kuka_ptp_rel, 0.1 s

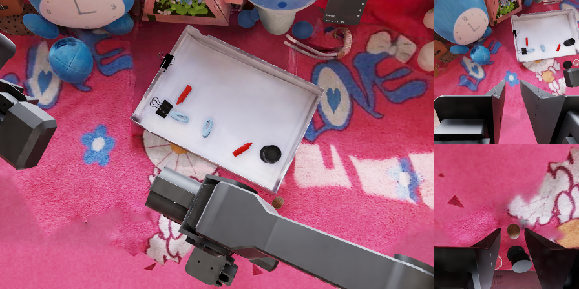R joints 3 116 80 -53 0 -89, 141 -38 19, 0 1 -100, 40 92 1, 34. L joints 34 80 84 -69 0 1, 270 221 243, 37 -22 -90, -53 -85 -1, 21. Camera 111 -28 698, 24 2 -97, 6 -100 0

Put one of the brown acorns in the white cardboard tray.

R: PTP_REL {A1 -0.02, A2 0.04, A3 -0.08, A4 0.13, A5 0.00, A6 0.06}
R: GRIP(28.6)
L: GRIP(21.6)
